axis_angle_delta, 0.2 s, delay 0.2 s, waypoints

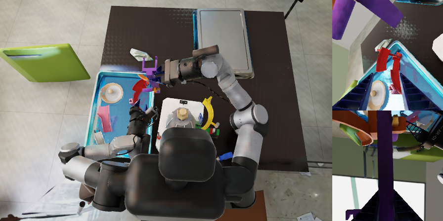R 451 117 433, 4 85 -53, -99 -2 -12, 22. L 412 174 223, 93 -7 -36, -31 -66 -68, 46. Camera -47 22 1341, 35 2 -94, 4 -100 -1

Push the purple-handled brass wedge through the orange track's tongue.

right position: 0.0 0.0 0.0; rotation: -0.38 -0.12 0.92 0.1; gripper: 0.0
left position: 0.9 1.1 -0.6; rotation: -0.79 0.47 0.40 17.8; gripper: 4.7
